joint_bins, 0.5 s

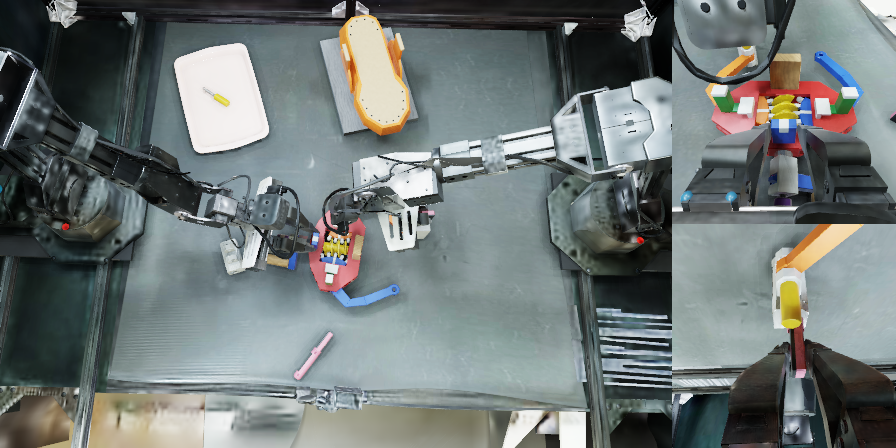R joints 3 23 -1 -1 95 0, -19 -130 86, 4 -48 -88, 100 7 1, 9. L joints -9 2 57 -3 -31 3, -59 61 65, -12 -85 -51, -99 14 0, 21. Camera -284 22 937, 28 0 -96, 2 -100 1

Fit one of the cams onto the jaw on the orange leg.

128 130 131 128 125 128 0 128 128 128 128 128 128 0
